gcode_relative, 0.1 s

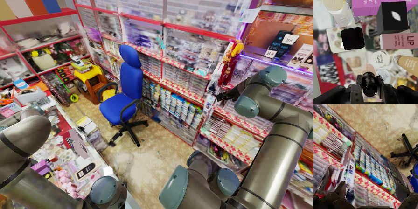R 372 -367 413, 49 -1 -87, 1 100 -1, 87. L 318 914 95, 0 -1 -100, -56 83 -1, 28. Camera -128 65 925, 68 -4 -73, -5 -100 1

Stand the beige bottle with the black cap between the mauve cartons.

T2 G91 G1 X0.0 Y-0.1 Z14.9 A0.0 B0.0 C0.0 S0.3
